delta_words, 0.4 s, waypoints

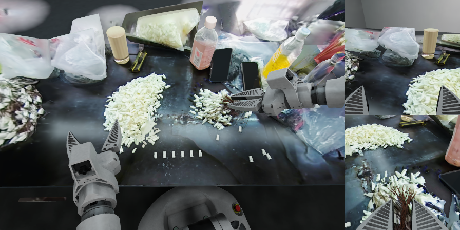R 256 557 354, -62 71 33, 47 0 88, 29. L -198 495 206, -32 40 86, 94 2 34, 119. Base. Camera 639, 5 88 46, 100 -5 0

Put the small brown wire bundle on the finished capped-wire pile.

R right 8 down 11 away 13 tipaway 1 cw 1 close 6 L right 0 B500500500
